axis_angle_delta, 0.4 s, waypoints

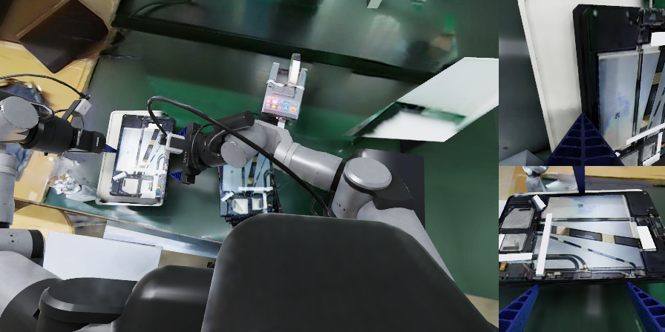R 344 261 99, 0 81 -59, 100 1 1, 103. L 348 435 103, 15 -37 -92, -6 -93 36, 0. Camera 134 27 895, 24 2 -97, 7 -100 0

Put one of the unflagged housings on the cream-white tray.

right position: -0.1 0.2 -0.3; rotation: 0.86 0.48 0.17 0.7
left position: 0.0 -0.2 -0.6; rotation: -0.92 0.04 0.38 0.5
